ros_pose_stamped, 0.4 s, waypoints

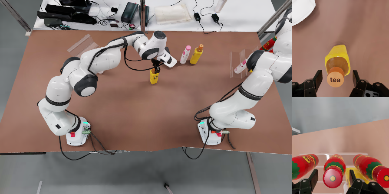R 531 -1021 315, -4 -19 -98, -99 17 1, 64. L 401 -83 218, 0 0 -100, -98 -21 0, 59. Camera -205 0 1213, 35 -1 -94, 0 -100 1
right_pose: {position: {x: 0.5308, y: -1.0212, z: 0.3153}, orientation: {x: 0.643, y: -0.760, z: 0.060, w: 0.079}}
right_gripper: {position: 0.0640}
left_pose: {position: {x: 0.4011, y: -0.0826, z: 0.2184}, orientation: {x: -0.776, y: 0.630, z: 0.002, w: 0.000}}
left_gripper: {position: 0.0592}

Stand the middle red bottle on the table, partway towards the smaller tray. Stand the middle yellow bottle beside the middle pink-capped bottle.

right_pose: {position: {x: 0.5296, y: -1.0217, z: 0.3165}, orientation: {x: 0.640, y: -0.761, z: 0.065, w: 0.080}}
right_gripper: {position: 0.0636}
left_pose: {position: {x: 0.4038, y: -0.0837, z: 0.2138}, orientation: {x: -0.776, y: 0.630, z: 0.001, w: 0.001}}
left_gripper: {position: 0.0593}
